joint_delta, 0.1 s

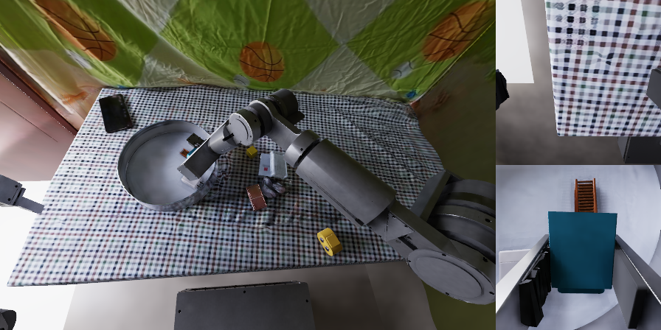R joints 157 -110 -98 -14 2 58 -15, 563 143 63, 31 40 -86, 78 -62 0, 32. L joints 56 73 -87 -105 -13 141 -21, 412 535 104, -2 1 -100, 1 -100 -1, 96. Camera 265 51 580, 46 -9 -88, -6 -100 7

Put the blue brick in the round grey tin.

R503501500527503476497495
